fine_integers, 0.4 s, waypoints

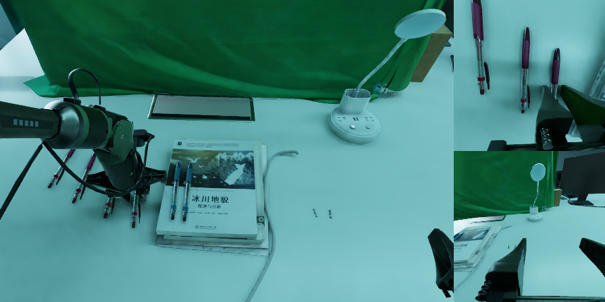R 182 -304 161, 97 -4 -23, -5 -100 -7, 100. L 340 231 9, 13 2 -99, 13 -99 -1, 27. Camera 5 53 518, 68 -2 -73, 2 -100 4
18180,-30366,16087,-24459,1282,-19363,9980,34040,23115,911,-31126,-2048,-2128,2693

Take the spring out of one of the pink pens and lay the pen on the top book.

18180,-30367,16087,-24459,1280,-19366,9980,33951,23099,890,-31110,-2068,-2047,0
